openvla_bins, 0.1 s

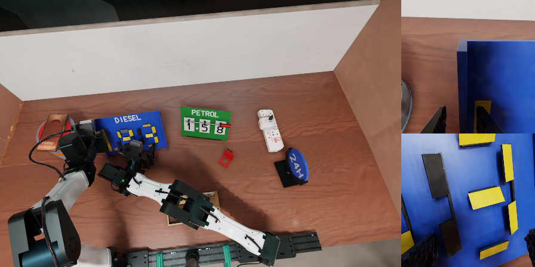R -230 50 891, 25 -74 63, 97 15 -20, 69. L -411 2 848, -12 -54 83, 99 -15 5, 22. Camera 878, -2 -45 -89

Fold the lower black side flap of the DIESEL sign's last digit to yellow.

128 128 128 128 128 128 185 128 128 128 128 128 128 51
